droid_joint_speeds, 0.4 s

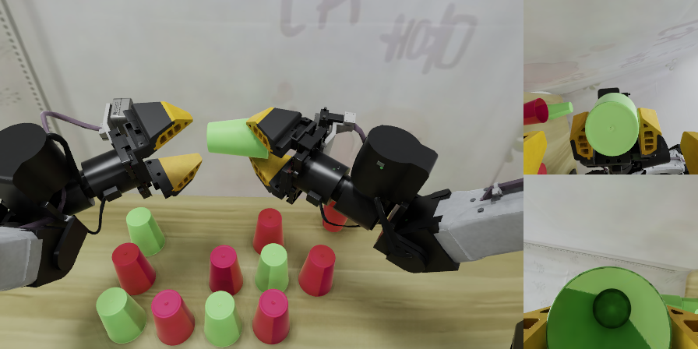R joints 52 87 35 57 1 81, 276 36 254, 63 77 10, 17 -1 -99, 59. L joints -9 69 19 61 53 -86, 274 132 253, 46 -88 11, -24 0 97, 87. Camera -84 56 544, 70 -6 -71, -6 -100 2

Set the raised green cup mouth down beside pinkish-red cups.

[0.00, 0.00, 0.01, -0.01, 0.00, 0.00, 0.50, 0.00, 0.00, 0.00, 0.00, 0.00, 0.00, 0.06]
